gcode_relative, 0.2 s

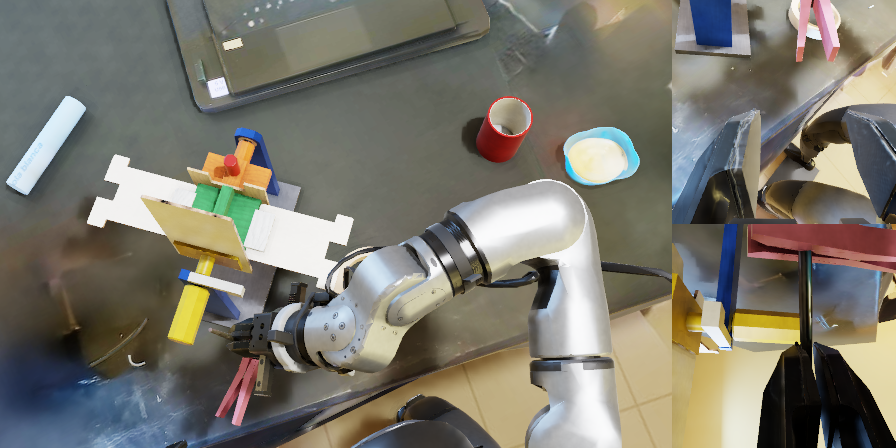R 249 65 212, 41 57 -71, -82 58 -1, 5. L 171 157 142, 38 -75 -54, -77 -58 27, 47. Camera 96 35 979, 26 -15 -95, -49 -87 0

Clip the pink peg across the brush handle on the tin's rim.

T1 G91 G1 X-5.1 Y-24.3 Z-1.6 A-0.6 B4.7 C-6.4 S0.0
T2 G91 G1 X-7.1 Y20.1 Z0.8 A-0.1 B0.1 C0.0 S48.2
